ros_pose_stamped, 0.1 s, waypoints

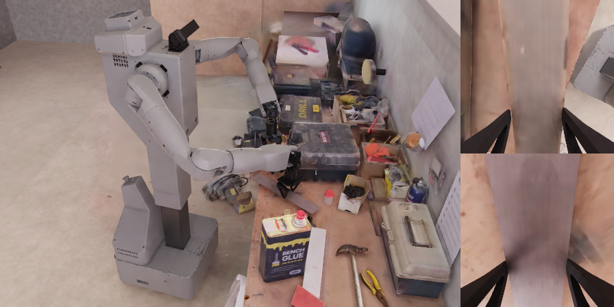R 649 -101 42, 0 0 -100, 46 89 0, 64. L 502 182 73, 9 -16 -98, -90 -43 -1, 57. Base. Head 0 52. Camera 844 -1624 1298, -25 79 -56, 95 30 0
right_pose: {position: {x: 0.6493, y: -0.1012, z: 0.0417}, orientation: {x: -0.239, y: -0.971, z: 0.001, w: 0.001}}
right_gripper: {position: 0.0644}
left_pose: {position: {x: 0.5022, y: 0.1822, z: 0.0728}, orientation: {x: 0.843, y: -0.531, z: 0.079, w: 0.045}}
left_gripper: {position: 0.0565}
base: {forward: 0.0000, left: 0.0000, turn_left: 0.000}
head: {pan: 0.000, tilt: 0.913}

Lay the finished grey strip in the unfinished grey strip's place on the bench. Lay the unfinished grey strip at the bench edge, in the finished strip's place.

right_pose: {position: {x: 0.6659, y: -0.0825, z: 0.0331}, orientation: {x: -0.228, y: -0.974, z: 0.000, w: 0.002}}
right_gripper: {position: 0.0236}
left_pose: {position: {x: 0.4943, y: 0.1933, z: 0.0684}, orientation: {x: 0.815, y: -0.572, z: 0.073, w: 0.051}}
left_gripper: {position: 0.0152}
base: {forward: 0.0000, left: 0.0001, turn_left: 0.001}
head: {pan: 0.000, tilt: 0.921}
